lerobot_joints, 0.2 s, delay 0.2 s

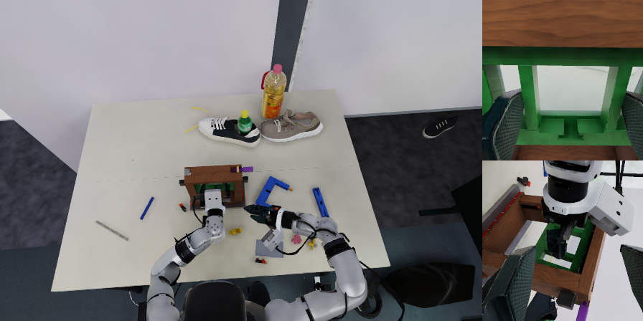R joints -76 -90 74 1 -1 -52 4, 290 -85 225, 33 87 -36, 11 34 93, 59. L joints -52 21 -44 -1 -56 23 62, 416 25 161, 99 1 -16, 1 -100 -1, 65. Camera 36 -40 1035, 47 -3 -88, -5 -100 1
{"right_j1.pos": -75.7, "right_j2.pos": -90.5, "right_j3.pos": 74.2, "right_j4.pos": 1.0, "right_j5.pos": -1.0, "right_j6.pos": -52.3, "right_j7.pos": 4.1, "right_grip.pos": 72, "left_j1.pos": -52.4, "left_j2.pos": 20.8, "left_j3.pos": -44.1, "left_j4.pos": -1.4, "left_j5.pos": -55.7, "left_j6.pos": 22.6, "left_j7.pos": 61.7, "left_grip.pos": 79}

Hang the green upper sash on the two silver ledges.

{"right_j1.pos": -75.7, "right_j2.pos": -90.5, "right_j3.pos": 74.2, "right_j4.pos": 1.0, "right_j5.pos": -1.0, "right_j6.pos": -52.3, "right_j7.pos": 4.1, "right_grip.pos": 73, "left_j1.pos": -53.9, "left_j2.pos": 21.0, "left_j3.pos": -43.1, "left_j4.pos": -1.8, "left_j5.pos": -56.9, "left_j6.pos": 23.9, "left_j7.pos": 62.0, "left_grip.pos": 30}
